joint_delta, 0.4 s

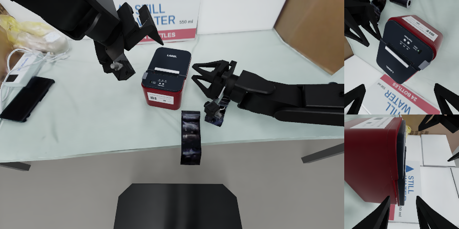R joints -63 46 102 -107 29 -19 12, 529 -41 97, 54 84 -7, 3 6 100, 38. L joints 99 -44 -99 117 -2 -50 -4, 522 95 164, 33 -49 -81, -19 80 -56, 99. Torso joints 140. Base. Camera 216 24 408, 50 1 -87, 0 -100 0

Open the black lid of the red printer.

R507496498506502500500501 B500500500
